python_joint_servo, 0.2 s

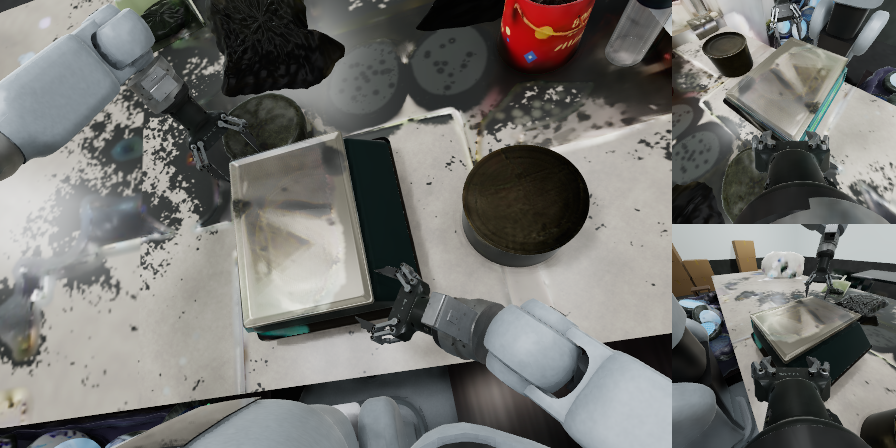R joints -136 27 50 141 30 -15 -17, 230 -124 161, 44 66 -61, 83 -56 -1, 81. L joints -27 -76 101 -43 -55 -37 84, 526 71 162, -41 -30 -86, -58 81 0, 82. Camera 105 -226 867, 34 18 -92, -16 -96 -24
right.servo_j([-2.379, 0.463, 0.869, 2.455, 0.515, -0.256, -0.298])
right.gripper.move(0.081)
left.servo_j([-0.467, -1.326, 1.770, -0.756, -0.968, -0.642, 1.461])
left.gripper.move(0.082)

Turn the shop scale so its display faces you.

right.servo_j([-2.377, 0.462, 0.868, 2.454, 0.516, -0.257, -0.297])
right.gripper.move(0.082)
left.servo_j([-0.468, -1.325, 1.772, -0.754, -0.964, -0.638, 1.456])
